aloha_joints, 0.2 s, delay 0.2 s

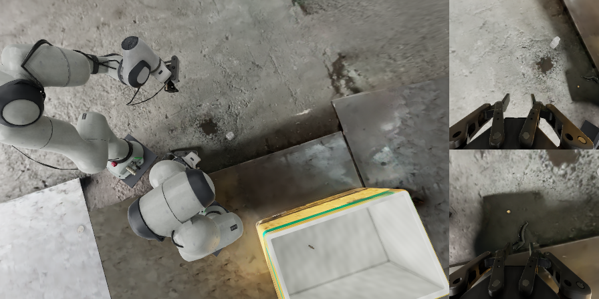R joints 62 18 4 -167 4 185 21, 126 -17 92, 0 1 -100, 65 -76 -1, 49. L joints 133 14 -128 -154 -5 153 63, 450 290 280, 15 -22 -96, -82 -58 0, 54. Camera 199 -219 1274, 13 9 -99, 60 -80 0
[2.320, 0.236, -2.240, -2.692, -0.082, 2.676, 1.102, 0.62, 1.085, 0.310, 0.070, -2.923, 0.065, 3.230, 0.372, 0.56]

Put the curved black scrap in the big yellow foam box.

[2.315, 0.223, -2.238, -2.691, -0.086, 2.682, 1.103, 0.61, 1.081, 0.367, 0.060, -2.884, 0.046, 3.246, 0.363, 0.55]
